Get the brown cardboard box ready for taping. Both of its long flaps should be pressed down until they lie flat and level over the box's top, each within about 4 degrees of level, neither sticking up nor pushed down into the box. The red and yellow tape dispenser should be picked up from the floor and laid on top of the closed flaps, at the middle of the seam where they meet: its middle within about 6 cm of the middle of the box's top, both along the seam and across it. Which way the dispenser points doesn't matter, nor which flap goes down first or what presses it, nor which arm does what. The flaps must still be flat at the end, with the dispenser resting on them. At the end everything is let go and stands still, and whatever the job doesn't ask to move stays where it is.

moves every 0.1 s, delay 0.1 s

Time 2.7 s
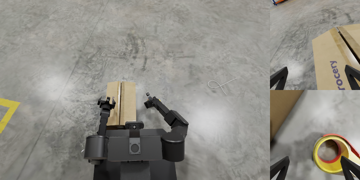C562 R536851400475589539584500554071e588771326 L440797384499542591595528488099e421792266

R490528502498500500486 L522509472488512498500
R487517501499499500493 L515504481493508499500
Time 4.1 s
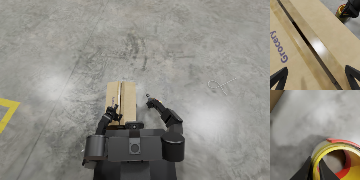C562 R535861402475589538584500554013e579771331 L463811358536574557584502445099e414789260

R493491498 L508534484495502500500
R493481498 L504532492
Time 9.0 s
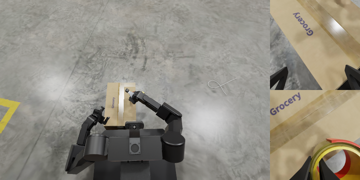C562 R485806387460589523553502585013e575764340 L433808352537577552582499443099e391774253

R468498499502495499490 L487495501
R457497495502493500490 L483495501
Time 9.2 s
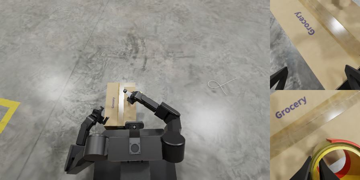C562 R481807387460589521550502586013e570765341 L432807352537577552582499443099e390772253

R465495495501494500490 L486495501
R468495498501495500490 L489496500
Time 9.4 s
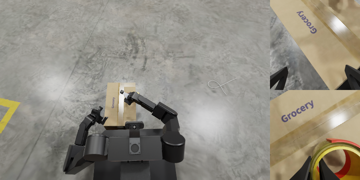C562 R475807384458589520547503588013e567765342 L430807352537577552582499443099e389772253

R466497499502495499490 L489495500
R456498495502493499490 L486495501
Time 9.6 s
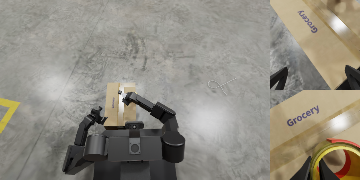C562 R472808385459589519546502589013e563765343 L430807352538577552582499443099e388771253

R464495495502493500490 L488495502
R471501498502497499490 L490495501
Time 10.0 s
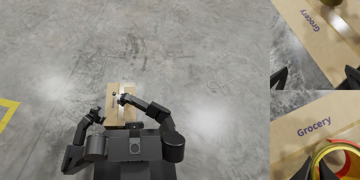C562 R462809383459589518543501590013e554765344 L427806352537577552582499443099e387770252

R469508493501497500490 L491496502
R481505495 L493496501
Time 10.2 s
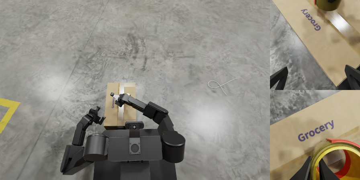C562 R456810381457589518541501591013e551765344 L426806352537577552582499443099e387769252

R490509498 L494496501
R492511499 L494495501
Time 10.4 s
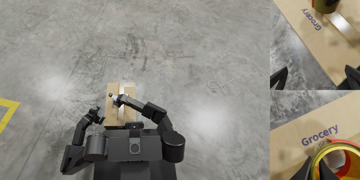C562 R455811381457589519542501591013e549765344 L426806352537577552582499443099e387769252

R492512498 L494496501
R490510496e490496503 L494496501
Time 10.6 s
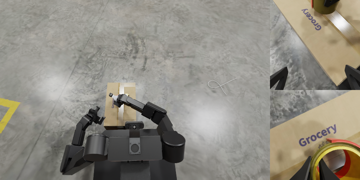C562 R455813382458589519542500591013e549765344 L426806352537577552582499443099e386769252

R490510495e490496503 L494496501
R491508496 L495496501
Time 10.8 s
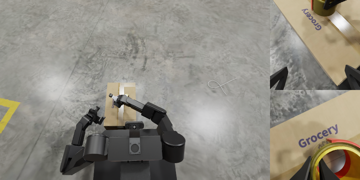C562 R455816381458589518541501591013e548765344 L425806352537577552582499443099e386769252

R491506498 L496497501
R489506497 L498498501
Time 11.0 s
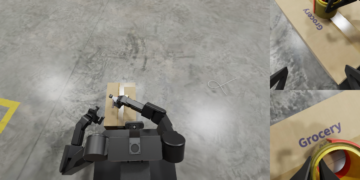C562 R455817381458589519542501591013e548765344 L424805352537577552582500443099e386768252

R489503497 L498498500
R490500497
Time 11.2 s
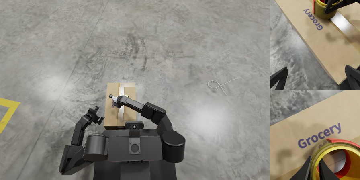C562 R455818381458589519542501591013e548765344 L424805352537577553582500443099e386768252

R491500498
R491500498
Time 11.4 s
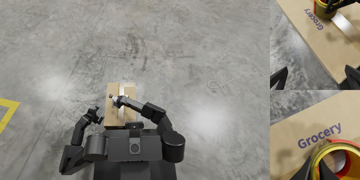C562 R455818381458589519542501591013e547765344 L424805352537577553582500443099e385768252

R491500498
R491500497
R491500497
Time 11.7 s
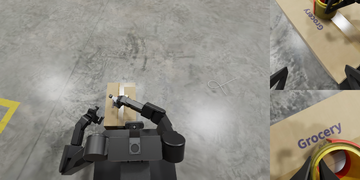C562 R455818381459589519542501591013e547765344 L424805352537577553582500443099e385768252

R491500497
R491500497
R491500497
R491500497
R491500497
R491500497
R492500497500498500536
R491500496500498500536
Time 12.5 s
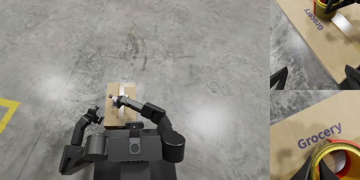C562 R454818381458589518542501591019e547765344 L424805352537577553582500443099e385768252

R493500497500499499529
R496500498501499499509
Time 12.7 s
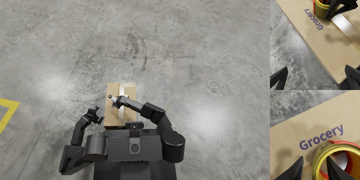C562 R453818380458589518541501591047e546765344 L424805352537577553582500443099e385768252

R498500500
hold
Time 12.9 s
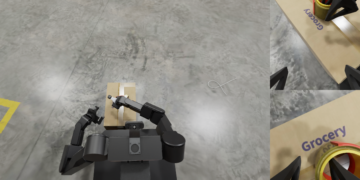C562 R452818380458589518540501592048e546765344 L424805352537577553582500443099e385768252

hold
R502486498
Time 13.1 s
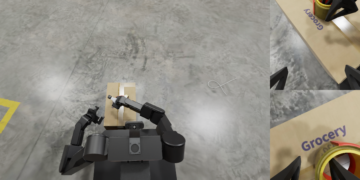C562 R453818380459590518541501591048e545765344 L424805352537577553582500443099e385768252

R505473497501500501500
R506456494507499508500
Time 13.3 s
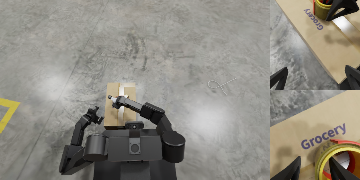C562 R452815378459590517540501592048e546765344 L424805352537577553582500443099e385768252

R513448494512500512500
R518455490512500511500
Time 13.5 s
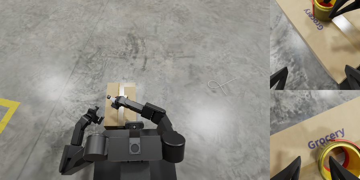C562 R454805378453585525540496591048e551765344 L424805352537577553582500443099e385768252

R515464483510499509500
R507482484504499506500
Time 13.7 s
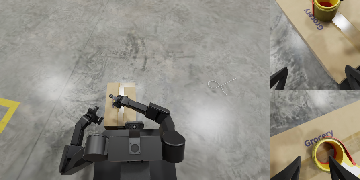C562 R456798376448580531541491591048e556766343 L424805352537577553582500443099e385768252

R505493492
R506500501
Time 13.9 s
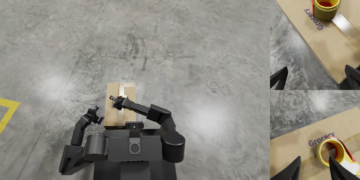C562 R456796373446578531539491592048e558767342 L424805352537577553582500443099e385768252

R507501502
R507502502
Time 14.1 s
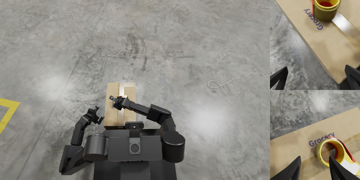C562 R456796374446578531540491591048e558767342 L424805352537577553582500443099e385768252

R506503502
R503501500
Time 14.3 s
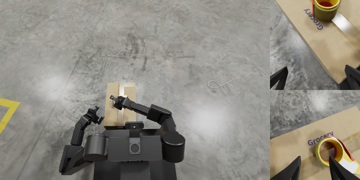C562 R457796374446578531540491591048e559767342 L424805352537577553582500443099e385768252

hold
hold
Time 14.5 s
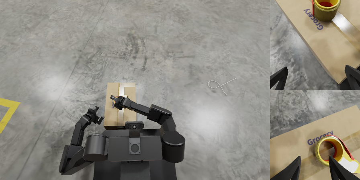C562 R457796374446578531541492591048e559767342 L424805352537577553582500443099e385768252

hold
hold
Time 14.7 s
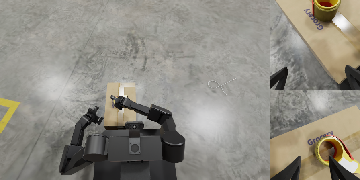C562 R457796374446578531541492591048e559767342 L424805352537577553582500443099e385768252

hold
hold
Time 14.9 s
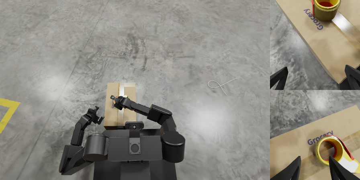C562 R457796374446578531541492591048e559767342 L424805352537577553582500443099e385768252

hold
hold
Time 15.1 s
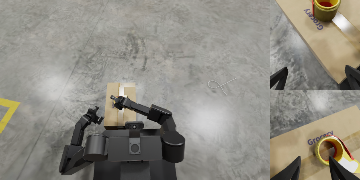C562 R457796374446578531541492591048e559767342 L424805352537577553582500443099e385768252

hold
hold
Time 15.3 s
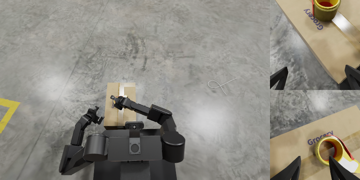C562 R457796374446578531541492591048e559767342 L424805352537577553582500443099e385768252

hold
hold
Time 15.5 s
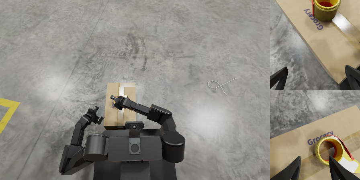C562 R457796374446578531541492591048e559767342 L424805352537577553582500443099e385768252

done
